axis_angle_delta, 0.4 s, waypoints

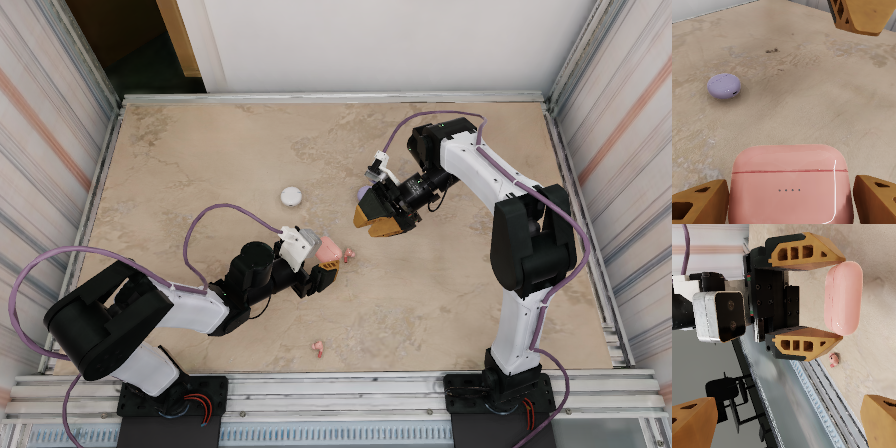R 265 -61 186, -39 80 -46, 20 -41 -89, 70. L 254 23 100, 57 -75 -33, -77 -63 8, 60. Camera -167 -7 962, 49 0 -87, -1 -100 -1

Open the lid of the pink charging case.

right position: -1.5 5.7 -4.4; rotation: 0.71 0.13 0.69 5.6; gripper: 7.0
left position: -1.6 -0.7 3.2; rotation: -0.36 -0.70 -0.62 13.0; gripper: 1.9
